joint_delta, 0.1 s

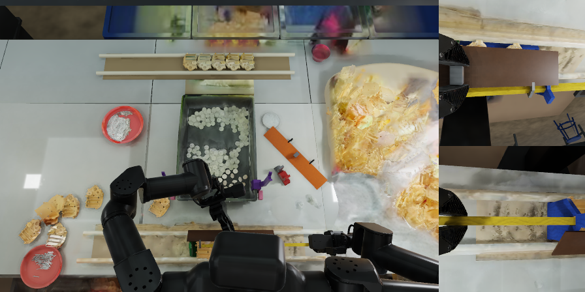R joints -39 -100 97 -135 -6 22 25, 133 -328 89, -1 26 -97, 100 1 0, 12. L joints -66 31 -102 -98 63 53 -43, 176 8 98, -64 -40 -65, -71 0 70, 26. Camera 74 59 1389, 35 0 -94, 0 -100 0

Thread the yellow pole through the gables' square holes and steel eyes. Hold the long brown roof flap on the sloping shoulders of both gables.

R500506500492500513497488 L500500500500500500500474
